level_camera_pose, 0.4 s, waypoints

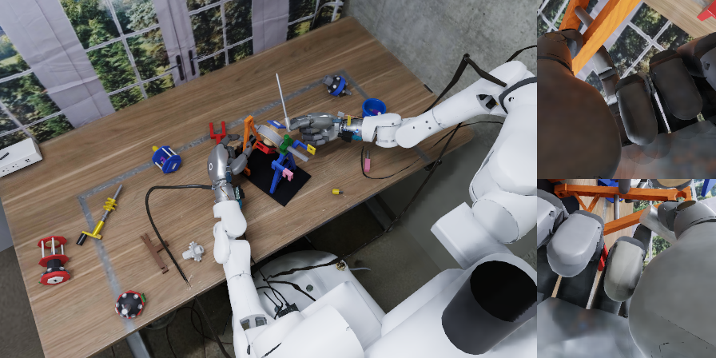R 64 925 703, -90 -12 -42, 33 -82 -47, 12, tips -53 -144 232, -53 -164 233, -24 -130 145, -1 -129 144, 15 -131 138. L -66 969 686, 65 26 72, -75 5 66, 10, tips -51 159 218, -51 177 218, -26 152 124, -7 162 127, 13 158 114. Camera 1093, 0 87 50, 100 0 0
R516731426410488458533418453012t500500500i500500500m500500500r500500500l500500500 L484742421565526572425505566010t500500500i500500500m500500500r500500500l500500500

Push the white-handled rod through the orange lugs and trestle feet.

R516731426410488458533418453000 L485743421565526571425506566000
